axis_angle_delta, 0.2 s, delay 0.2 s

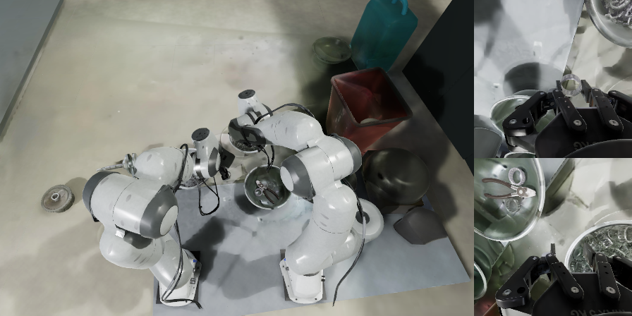R 523 -86 135, -11 -16 -98, 69 70 -19, 49. L 385 58 121, 0 -24 -97, 96 27 -6, 36. Camera -157 24 1217, 50 -1 -87, -2 -100 0

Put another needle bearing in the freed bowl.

right position: 5.6 2.5 0.7; rotation: -0.51 0.07 -0.86 2.7; gripper: 4.9
left position: -3.2 -5.4 0.6; rotation: -0.59 0.07 -0.81 4.6; gripper: 0.0
